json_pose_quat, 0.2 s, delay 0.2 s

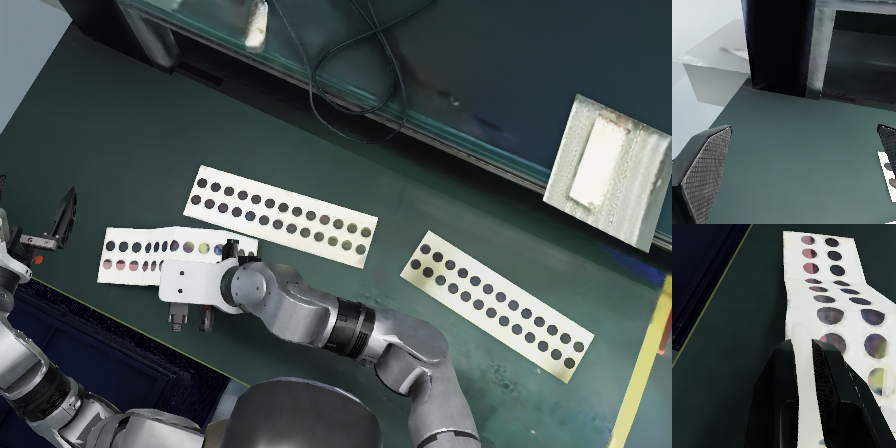R 182 211 75, -1 71 -70, 98 15 14, 9. L 238 392 182, 96 5 -26, 6 -100 1, 82. Camera 101 -6 959, 22 5 -97, 24 -97 0
{"right": {"position": [0.182, 0.211, 0.075], "rotation": [0.248, -0.578, -0.718, -0.297], "gripper": 0.009}, "left": {"position": [0.238, 0.392, 0.182], "rotation": [0.013, -0.793, -0.026, -0.609], "gripper": 0.082}}

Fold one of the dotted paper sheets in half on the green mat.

{"right": {"position": [0.204, 0.145, 0.119], "rotation": [0.289, -0.585, -0.697, -0.296], "gripper": 0.000}, "left": {"rotation": [0.012, -0.792, -0.026, -0.610]}}
